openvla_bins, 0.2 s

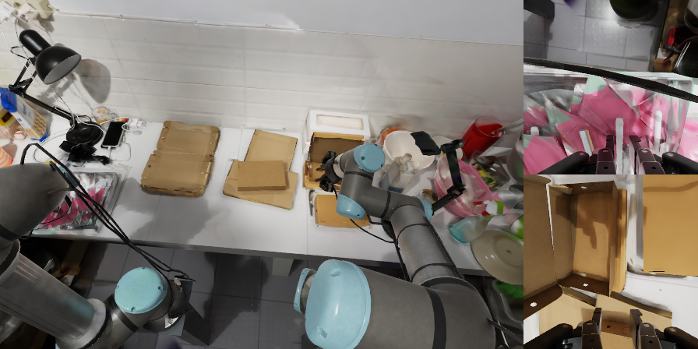R 206 3 1031, -23 15 96, -13 97 -19, 34. L -761 126 1055, -3 34 94, -100 2 -4, 20. Camera 1015, 2 -57 -82

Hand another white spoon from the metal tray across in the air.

128 128 128 128 128 128 100 128 130 132 128 128 128 55
